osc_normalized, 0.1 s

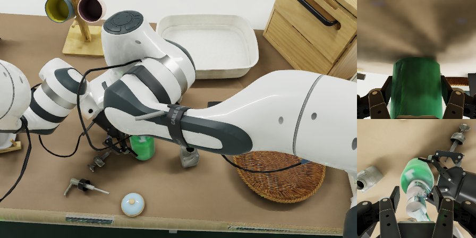R 387 93 163, -1 -1 -100, 30 95 -1, 56. L 391 97 32, -39 -75 -53, 89 -46 -1, 70. Camera -3 1 851, 52 -1 -86, 4 -100 4

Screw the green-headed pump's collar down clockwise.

[-0.001, 0.002, -0.001, 0.004, 0.002, 0.001, 0.70, -0.001, 0.000, -0.002, 0.000, 0.000, 0.000, 0.32]
